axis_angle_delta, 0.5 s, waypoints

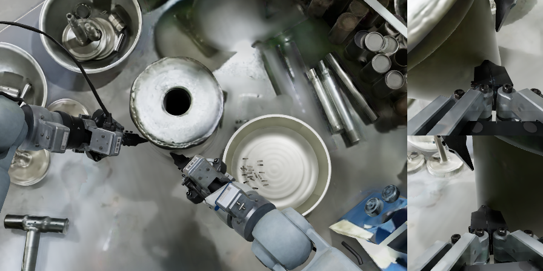R 385 -6 118, 62 53 -58, 66 -75 2, 0. L 421 44 132, -11 -72 -68, -90 36 -24, 0. Camera 256 -44 1160, 15 -3 -99, -17 -99 0

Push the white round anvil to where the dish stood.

right position: 2.9 -2.2 0.7; rotation: -0.36 -0.71 -0.60 2.6
left position: 1.9 -2.7 1.8; rotation: -0.87 -0.49 0.09 3.7; gripper: 0.0
